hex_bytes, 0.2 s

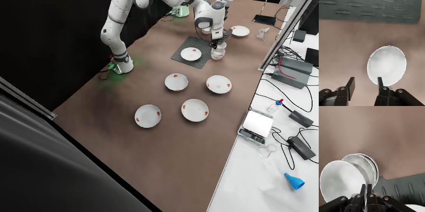R 387 728 1014, 23 95 22, -75 32 -58, 5. L 477 750 1407, -20 96 17, -81 -26 52, 43. Camera 860, -7 83 55, 100 8 0

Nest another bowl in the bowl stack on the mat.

8008008008018027F5FFF800805800801808803811
